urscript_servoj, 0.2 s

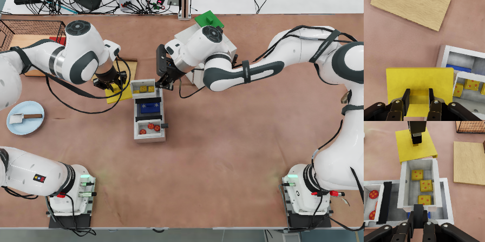R joints -7 65 76 -101 -62 142 -9, 391 124 203, -4 57 -82, 100 6 0, 17. L joints -19 -15 -12 -148 -6 133 -42, 369 312 207, 0 -3 -100, 28 -96 3, 32. Camera -90 27 1044, 34 0 -94, 0 -100 0
servoj([-0.1137, 1.1423, 1.3286, -1.7554, -1.0813, 2.4713, -0.1533]) # right
rq_move(207) # right
servoj([-0.3244, -0.2667, -0.2123, -2.5751, -0.0999, 2.3252, -0.7311]) # left
rq_move(163) # left

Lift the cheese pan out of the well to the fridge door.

servoj([-0.1127, 1.1431, 1.3291, -1.7534, -1.0812, 2.4708, -0.1536]) # right
rq_move(255) # right
servoj([-0.3228, -0.2409, -0.2096, -2.5655, -0.0837, 2.3420, -0.7314]) # left
rq_move(254) # left
